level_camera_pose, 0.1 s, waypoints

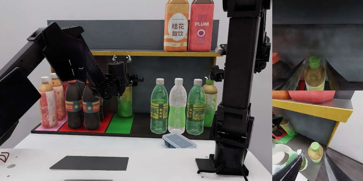R 306 179 842, -35 43 83, 92 0 39, 54. L -51 202 975, 8 -3 100, 100 1 -8, 54. Camera 404, 0 27 96, 100 0 0
R577545460465543583592500539054 L487550494508497600600501492054

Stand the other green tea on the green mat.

R575547464465543583592500539053 L487549491507496600600501493055
